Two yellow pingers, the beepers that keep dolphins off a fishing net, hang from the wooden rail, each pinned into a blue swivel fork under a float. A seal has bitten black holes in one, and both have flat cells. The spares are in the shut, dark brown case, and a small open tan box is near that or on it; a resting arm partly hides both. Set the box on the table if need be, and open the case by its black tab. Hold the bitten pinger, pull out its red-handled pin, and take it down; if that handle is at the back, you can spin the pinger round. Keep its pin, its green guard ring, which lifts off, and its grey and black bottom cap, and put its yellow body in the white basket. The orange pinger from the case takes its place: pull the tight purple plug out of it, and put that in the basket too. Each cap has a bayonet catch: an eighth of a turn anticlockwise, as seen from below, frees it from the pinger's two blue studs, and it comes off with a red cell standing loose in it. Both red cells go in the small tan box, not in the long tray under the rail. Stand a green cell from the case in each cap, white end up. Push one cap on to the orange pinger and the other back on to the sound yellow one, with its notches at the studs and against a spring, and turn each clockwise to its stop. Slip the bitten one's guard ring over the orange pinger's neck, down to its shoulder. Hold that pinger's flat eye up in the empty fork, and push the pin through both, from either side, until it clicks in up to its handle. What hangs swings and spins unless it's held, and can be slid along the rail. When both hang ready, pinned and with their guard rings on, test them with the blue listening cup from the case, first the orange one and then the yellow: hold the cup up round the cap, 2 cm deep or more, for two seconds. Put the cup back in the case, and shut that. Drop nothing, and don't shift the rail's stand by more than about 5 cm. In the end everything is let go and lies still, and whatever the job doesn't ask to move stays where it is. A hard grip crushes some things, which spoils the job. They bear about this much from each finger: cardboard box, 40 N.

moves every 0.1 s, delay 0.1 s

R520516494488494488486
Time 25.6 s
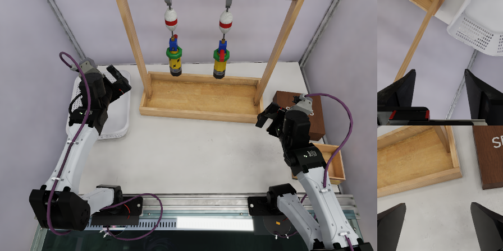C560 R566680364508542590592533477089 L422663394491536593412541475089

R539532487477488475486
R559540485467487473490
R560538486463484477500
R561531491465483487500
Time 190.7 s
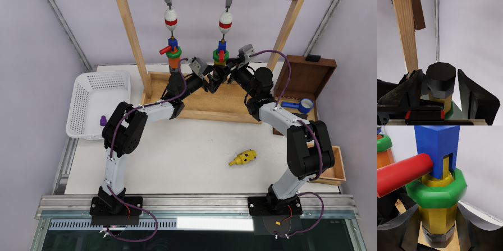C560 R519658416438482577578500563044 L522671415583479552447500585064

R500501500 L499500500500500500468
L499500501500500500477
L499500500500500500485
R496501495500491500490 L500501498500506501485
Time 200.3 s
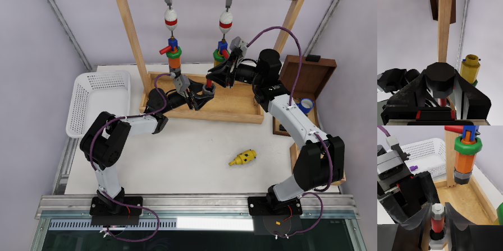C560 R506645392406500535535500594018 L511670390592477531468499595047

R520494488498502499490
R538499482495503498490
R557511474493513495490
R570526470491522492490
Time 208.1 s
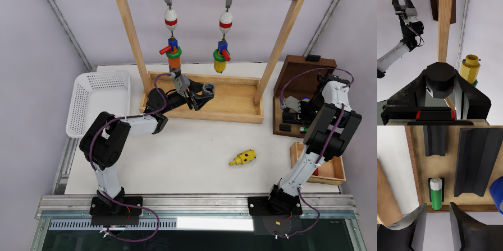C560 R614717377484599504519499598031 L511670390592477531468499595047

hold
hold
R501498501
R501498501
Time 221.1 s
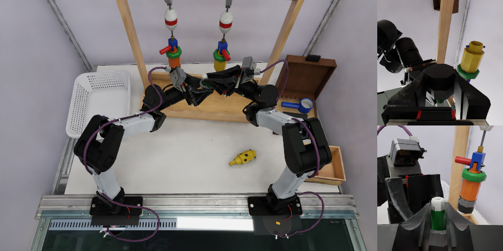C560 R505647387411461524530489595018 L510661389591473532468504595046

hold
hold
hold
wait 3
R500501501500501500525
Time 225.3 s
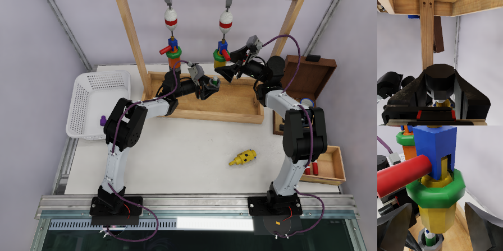C560 R520658416412482545545501589073 L520689412596495529471499596046

hold
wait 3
R501500500500500500460 L505495501
R501500500500500500460 L510492502500501499490
R501500500500500500470 L514492506502501498490
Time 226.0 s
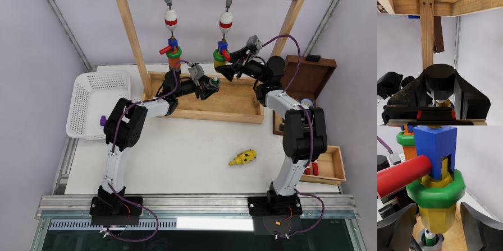C560 R519658415412482545545501589044 L520687413596495529471498596046

R501500500500500500486 L516497508502501497490
R501500500500500500486 L512504506
R501500500500500500486 L509506501
L507501497
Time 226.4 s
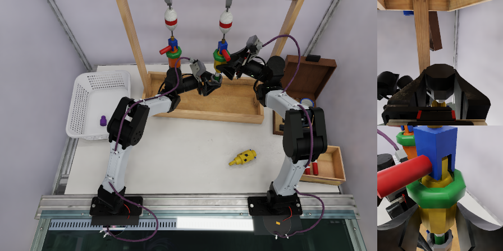C560 R519658415412482545545501589045 L522688416596493529471497596046

L506496496
L506495496
L506495496
L505495497
L504496498
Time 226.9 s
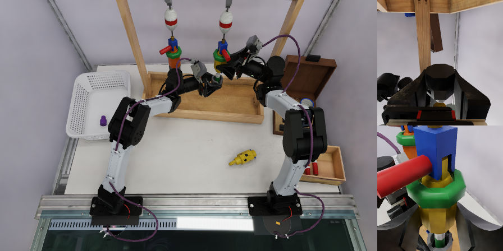C560 R519658415412482545545501589045 L524687415596493528472497596046

L501496500
L499498501
L499499502
hold
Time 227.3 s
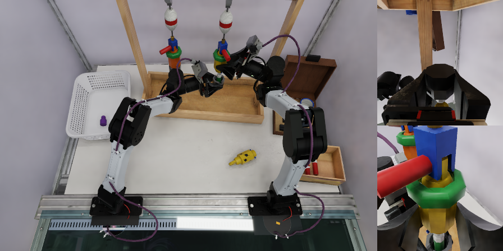C560 R519658415412482545545501589045 L524687414596492527472497596046

L499500502
hold
L499501501
L499501501
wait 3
L497497502
R500501500 L495494503500499501490
L496494502
L498494501
L498491500
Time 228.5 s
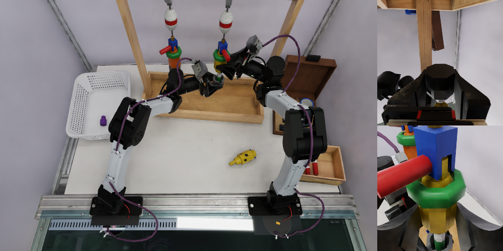C560 R519658415412482544545501589045 L524687415596492528472498596046

L498487500500500501490
L498484500
L498480499
L498476498
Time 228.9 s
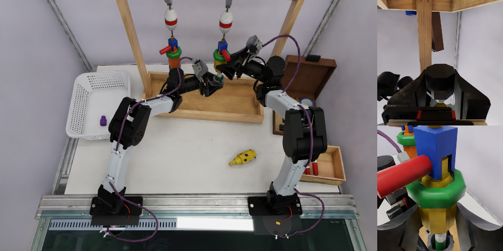C560 R519658415412482544545501589045 L524687415596494528472499596046

L498471498
L498471498503500499490
L498471497504500498490
L497474497504500498490
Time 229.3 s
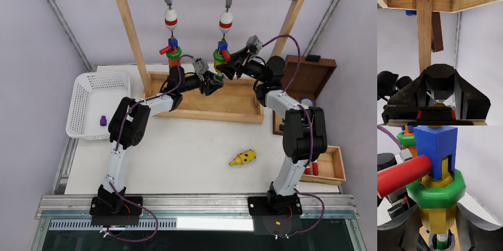C560 R519658415412482544545501589045 L525685416596494528472500596046

L497478496503500499490
L497478496503500499490
L497478497503500499490
L497480497503500499490
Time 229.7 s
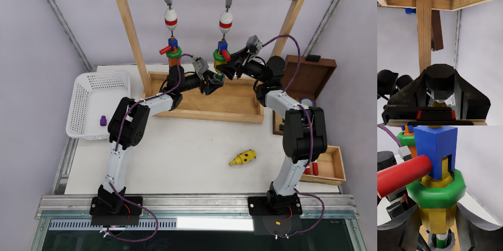C560 R519658415412482544545501589045 L524683415596494528472499596046

L498487498
L499497499
L500506501
L500508501
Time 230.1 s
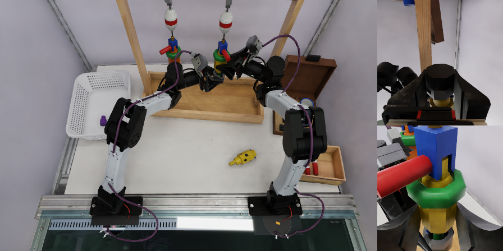C560 R519658415412482544545501589045 L524677414596492528472497596046

L500507501
L500506501
L500506501
L500505501
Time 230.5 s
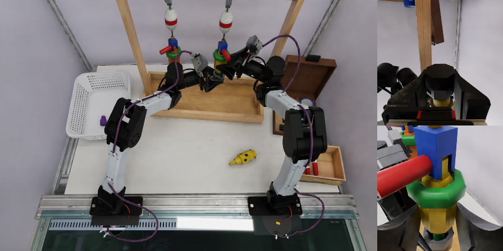C560 R519658415412482544545501589045 L524678415596492528472497596046

L500505501
L500505501
L500505501
L500501501
L499497502498500500490
R500501500 L499493502
R500502500 L499489502
R499503500 L499485501
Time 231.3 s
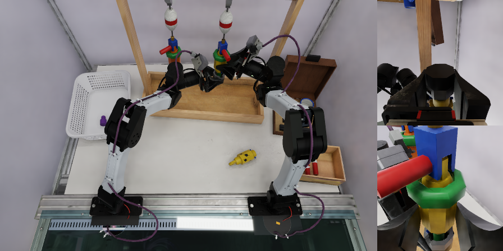C560 R519658415412482544545501589045 L524678415596493528472498596046

R500504500 L499482500
R500504501 L499478500501500499490
R500503501 L499473499
R500503501 L498474498502500498490
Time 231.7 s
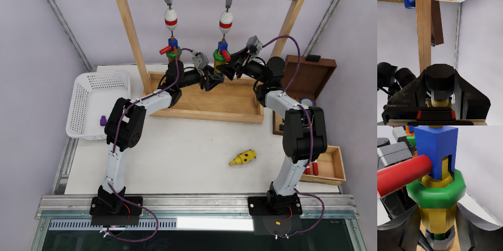C560 R519658415412482544545500589045 L524677415596495528472499596046

R500503501 L498476498503500497490
R500504501 L498478497503500497490
R500504501 L498477497503500497490
R500504501 L498478497503500497490
R500503501 L498477497503500497490
R500503501 L498479498503500497490
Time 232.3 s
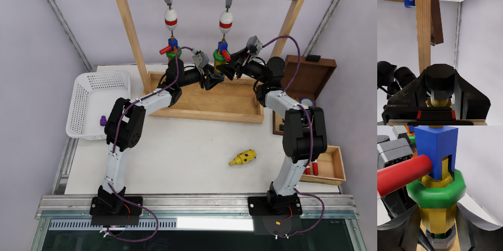C560 R519658415412482544545500589045 L524675415596494528472499596046

R500503501 L498483498502500498490
R500503501 L499485499
R500503500 L500489499
R500503500 L500496500
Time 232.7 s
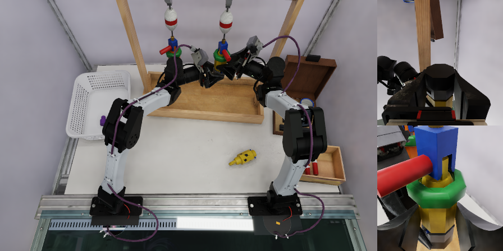C560 R520658415412481544545500589044 L524671415596492528471498596046

R500503500
R500503501
R500503500
R500503501
R500503501
R500503500
R500503501
R500503500
R500503500
R500503500
R502503505499509500490 L499497506501491499490
R505504510499519500490 L497497510502482498490
